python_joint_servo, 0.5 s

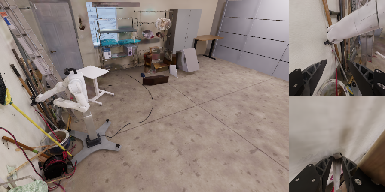R joints -43 -77 68 -22 33 10 -22, 686 -395 748, 75 -41 -51, -42 -90 11, 23. L joints 99 -85 -60 -114 20 29 -31, 382 -126 862, 57 -73 -37, -82 -56 -15, 60. Camera -158 1796 1974, -34 -77 -54, -92 40 0
right.servo_j([-0.742, -1.346, 1.182, -0.391, 0.572, 0.177, -0.387])
right.gripper.move(0.023)
left.servo_j([1.733, -1.486, -1.046, -1.986, 0.347, 0.512, -0.534])
left.gripper.move(0.060)

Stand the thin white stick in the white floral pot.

right.servo_j([-1.089, -1.244, 1.236, -1.101, 0.609, 0.382, -0.598])
right.gripper.move(0.000)
